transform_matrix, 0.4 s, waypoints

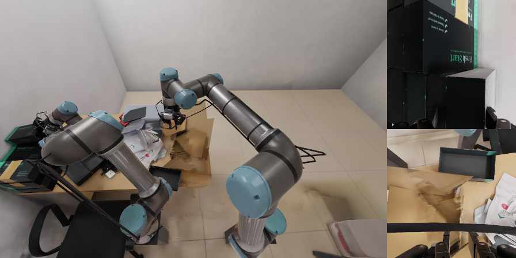R 424 151 349, -5 3 -100, 12 99 2, 28. L 465 949 257, -5 82 -58, -5 57 82, 64. Camera -120 53 987, 64 -1 -77, -1 -100 1
right matrix: -0.992 0.116 -0.047 0.424 0.115 0.993 0.025 0.151 0.050 0.019 -0.999 0.349; gripper: 0.028
left matrix: -0.998 -0.051 -0.049 0.465 -0.069 0.573 0.817 0.949 -0.014 0.818 -0.575 0.257; gripper: 0.064

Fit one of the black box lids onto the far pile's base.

right matrix: -0.992 0.116 -0.048 0.424 0.115 0.993 0.026 0.152 0.050 0.020 -0.999 0.349
left matrix: -0.998 -0.049 -0.048 0.465 -0.068 0.721 0.689 0.944 0.001 0.691 -0.723 0.243; gripper: 0.063
